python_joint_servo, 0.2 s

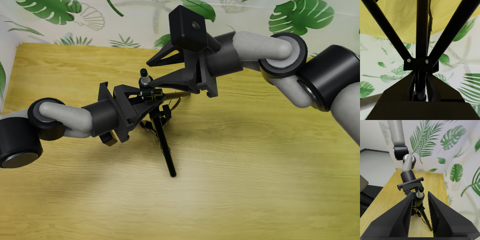R joints -59 68 -60 -105 55 -11 -63, 419 -77 330, -7 92 -38, 99 11 8, 33. L joints -86 33 -112 -102 -98 22 -6, 419 -59 219, 50 -76 -41, 83 55 -1, 22. Camera 227 -123 696, 30 1 -95, 2 -100 -1
right.servo_j([-1.029, 1.189, -1.051, -1.841, 0.953, -0.185, -1.099])
right.gripper.move(0.033)
left.servo_j([-1.508, 0.579, -1.955, -1.772, -1.719, 0.392, -0.098])
left.gripper.move(0.022)

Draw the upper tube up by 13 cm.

right.servo_j([-1.050, 1.178, -1.061, -1.853, 0.958, -0.128, -1.087])
right.gripper.move(0.034)
left.servo_j([-1.508, 0.577, -1.957, -1.777, -1.721, 0.394, -0.107])
left.gripper.move(0.000)
